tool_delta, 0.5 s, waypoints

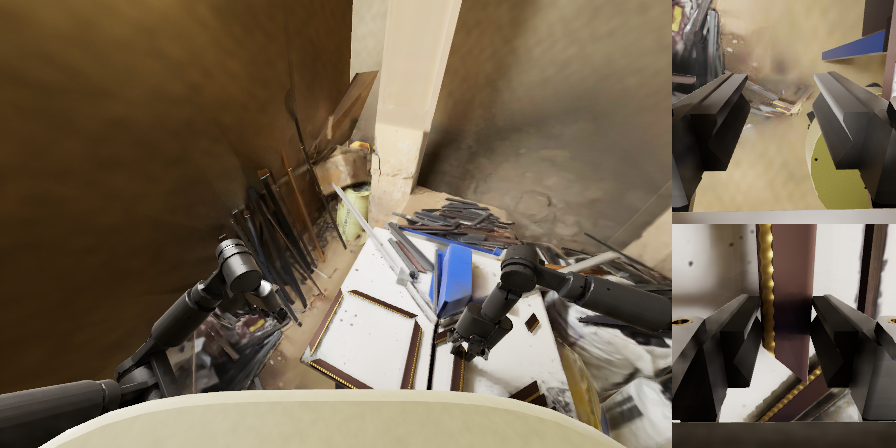R 380 700 296, 0 100 0, -87 0 49, 27. L -194 654 384, 7 99 16, 91 1 -42, 37. Base. Camera 840, 0 60 80, 100 -1 0

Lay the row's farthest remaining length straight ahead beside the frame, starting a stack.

R498499508500500500490 L500500500500500500501 B500500501
